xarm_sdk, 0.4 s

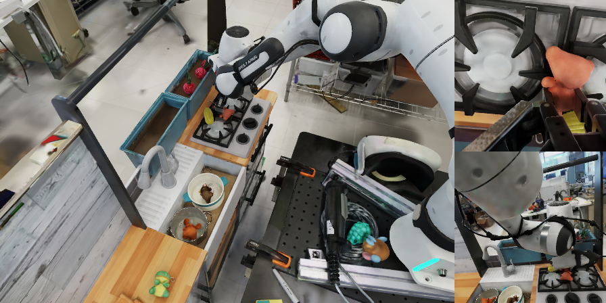R 660 -342 159, 17 0 -99, -17 98 -3, 26. Camera 286 422 1017, 25 -55 -80, -91 -41 0
arm.set_servo_cartesian([659.5, -341.8, 159.3, -178.4, 9.7, -169.7])
arm.set_gripper_position(250)

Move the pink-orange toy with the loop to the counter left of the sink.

arm.set_servo_cartesian([659.2, -342.3, 178.2, -178.3, 9.6, -169.7])
arm.set_gripper_position(3)
